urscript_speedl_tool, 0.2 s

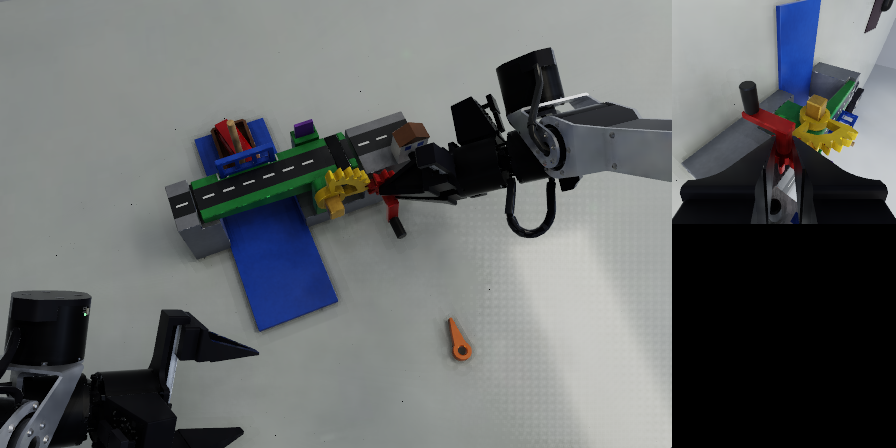R 66 551 301, -83 55 4, -54 -81 -21, 13. L -97 546 67, 78 60 16, 20 -49 85, 82. Camera 636, 0 91 42, 100 0 0

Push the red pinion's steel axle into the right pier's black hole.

speedl(in_tool([-0.003, 0.002, 0.004, 0.00, 0.00, 0.00]), a=5) # right
rq_move(255) # right
speedl(in_tool([0.000, 0.000, 0.000, 0.00, 0.00, 0.00]), a=5) # left
rq_move(14) # left
